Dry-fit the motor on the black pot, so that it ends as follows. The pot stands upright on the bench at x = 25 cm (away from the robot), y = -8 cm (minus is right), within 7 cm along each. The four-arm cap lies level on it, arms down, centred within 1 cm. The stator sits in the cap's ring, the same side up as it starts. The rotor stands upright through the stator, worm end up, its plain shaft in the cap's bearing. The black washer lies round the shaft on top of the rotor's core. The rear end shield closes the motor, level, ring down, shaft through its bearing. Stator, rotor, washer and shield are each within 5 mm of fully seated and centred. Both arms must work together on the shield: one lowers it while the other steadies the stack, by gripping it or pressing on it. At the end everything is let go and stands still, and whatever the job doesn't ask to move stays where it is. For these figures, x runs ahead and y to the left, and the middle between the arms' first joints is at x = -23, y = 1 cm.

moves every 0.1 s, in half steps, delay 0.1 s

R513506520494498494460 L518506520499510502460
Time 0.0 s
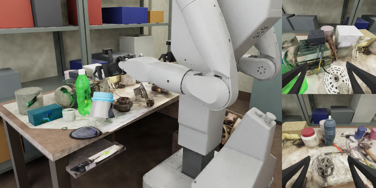C518 R537567633435537566571499570089e645556517 L449567542432536564568501573089e567556435

R530514542491496488460 L536514541496520502460
R540514560493494484460 L548518556495526504460
R543514567493494484481 L546522554495526504473
R538518561491494485500 L545520556495526504489
R524510541496498491500 L527512536496516502500
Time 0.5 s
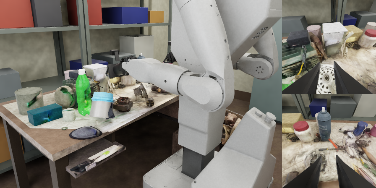C518 R543571642436549559567498574034e648557528 L459570553443537573580505560029e563556432

R526510542498498492500 L526510535496514502500
R535516550494496491500 L535514545496518502500
R541522559491496488500 L549518561496524502500
R537512554497500489500 L533512542496516502500
R529506548498498492500e528490557 L526510537495514504500
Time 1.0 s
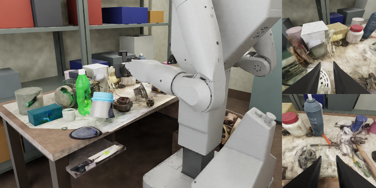C518 R551575654439558554564497576034e652557541 L469573564454538580588510546028e556557431

R532512548494496491500e533486565 L537514546493518503500
R541520559493496489500 L550516559494524501500
R537510554499498490500 L533510542497516501500
R532504551497498493500 L525510539496514502500
R534510552494496491500 L537514546493516503500
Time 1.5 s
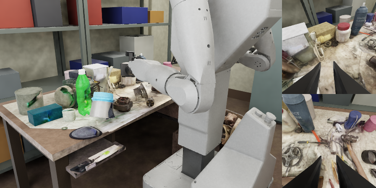C518 R558578665442565549561496579034e659554555 L478575574465540584594514533028e549559434

R542516561495498490500 L550514559492522502500
R537508554498500492500e530474554 L535506543494516501500
R534504552497498493500e532470558 L526504542495514504500
R537510554496496491500 L534510547492516505500
R546514562496496488500 L549514558489522503500
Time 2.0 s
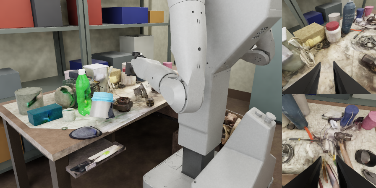C518 R566581675444571543559497581034e664549567 L487578585475545586597519518028e543561438

R534508547498500492500 L533506542494516501500
R529504544497498493500 L526502542493514503500
R532506551497498493500e524462557 L534508547491518504500
R541512559495498492500e527454566 L551512558488522504500
R535502550501498491500 L529502541493514503500
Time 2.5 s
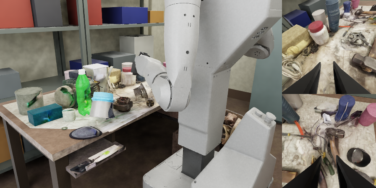C518 R573585685447577537556499583034e668543579 L499581596488552585597522500028e534563446

R532500548498498492500 L524500541492514505500
R529502548497496493500 L536506548488520504500
R532508548495498492500 L547508550487522502500
R539506555496498491500e515454556 L536500553488520504500
R538506556495496490500e513448562 L535504554484522507500
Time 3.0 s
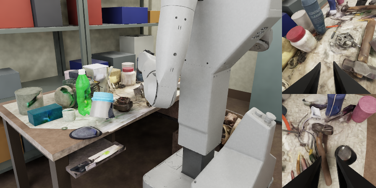C518 R581587696452581533554498584034e671535591 L509583606500560580595524482028e525564456

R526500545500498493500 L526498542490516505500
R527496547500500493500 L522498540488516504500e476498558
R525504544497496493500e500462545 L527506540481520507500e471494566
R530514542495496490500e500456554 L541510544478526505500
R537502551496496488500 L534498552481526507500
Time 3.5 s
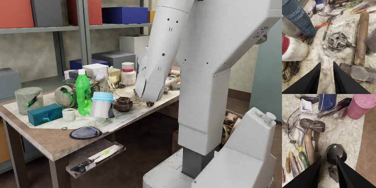C518 R587590704456586526550499587034e672526603 L517587615509572569589525461028e515563470

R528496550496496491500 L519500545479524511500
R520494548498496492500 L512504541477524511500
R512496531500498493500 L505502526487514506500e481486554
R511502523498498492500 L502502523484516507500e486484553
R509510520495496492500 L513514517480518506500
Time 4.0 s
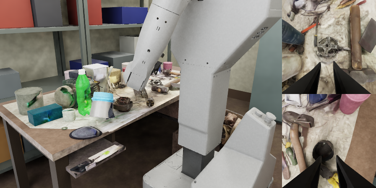C518 R593590714463590521547499588034e670518613 L522588623515583553578523442028e503558487

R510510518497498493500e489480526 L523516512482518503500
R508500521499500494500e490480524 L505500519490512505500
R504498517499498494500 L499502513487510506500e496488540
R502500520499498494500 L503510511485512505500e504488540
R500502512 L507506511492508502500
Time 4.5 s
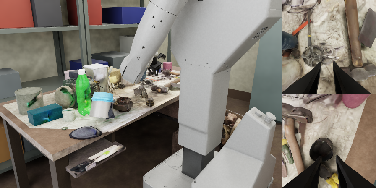C518 R594594715467593515545501589034e667515617 L523591625515591539568519430028e499554497

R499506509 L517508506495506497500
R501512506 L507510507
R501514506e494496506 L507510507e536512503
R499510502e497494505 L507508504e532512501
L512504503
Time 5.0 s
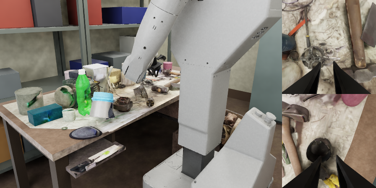C518 R594596715469594514544501590034e666515619 L523593627514592536566518427028e501554500

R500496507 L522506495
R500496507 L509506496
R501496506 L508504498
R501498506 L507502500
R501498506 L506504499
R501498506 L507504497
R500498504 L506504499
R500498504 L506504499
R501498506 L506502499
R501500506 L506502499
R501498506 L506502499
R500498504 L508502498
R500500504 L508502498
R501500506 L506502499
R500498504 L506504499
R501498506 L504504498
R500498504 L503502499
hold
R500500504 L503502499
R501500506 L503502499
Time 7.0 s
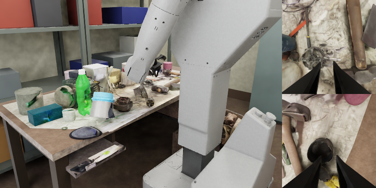C518 R594597715469594514544501590034e665515619 L524593627516592536566517427028e503554501

R501500506
R501498506
R501500503
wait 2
R500498504
R500506507 L476502504497502501500
R496512510 L453504511494504501500
R496516510501498498500 L438506513492504502500
R496518507 L427494523495504504500e483482527
R493518503 L432494519496504502500e490486524
R495518504 L441500515496502502500
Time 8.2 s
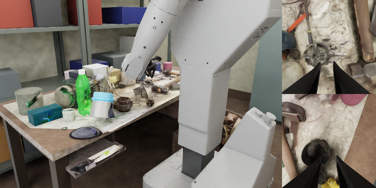C518 R594599718470594515544499590034e663516620 L514595628518594530563512423028e500552505

R496516502 L467508512494504501500
R494516501 L467510515496504502500
R496516500 L481516516
R496516500 L494520513
R497510498 L501514510
